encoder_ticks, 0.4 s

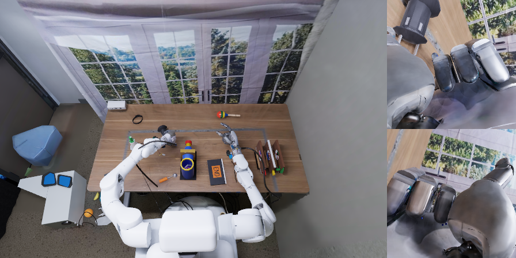R joints -52 -30 -19 -82 37 15 0, 642 -211 191, 47 87 15, -83 37 43, 95, tips -59 -116 225, -58 -230 224, -17 -149 123, 4 -150 118, 19 -160 112. L joints 3 45 73 -80 104 -22 7, 690 148 68, 77 34 -54, 41 -91 0, 73, tips -78 118 225, -80 205 225, -35 144 125, -13 145 122, 3 153 113. Camera -113 -18 1442, 53 -2 -85, -7 -100 -2
1456,1701,1832,1118,2472,2217,2050,95,-59,-116,225,-58,-230,224,-17,-149,123,4,-150,118,19,-160,112,2084,2564,2874,1138,3231,1801,2128,73,-78,118,225,-80,205,225,-35,144,125,-13,145,122,3,153,113

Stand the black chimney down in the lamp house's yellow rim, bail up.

1456,1701,1832,1118,2472,2217,2050,95,-59,-116,225,-58,-230,224,-17,-149,123,4,-150,118,19,-160,112,2071,2521,2886,1240,3261,1820,2190,75,-78,118,225,-79,204,225,-35,144,125,-13,145,122,3,153,113
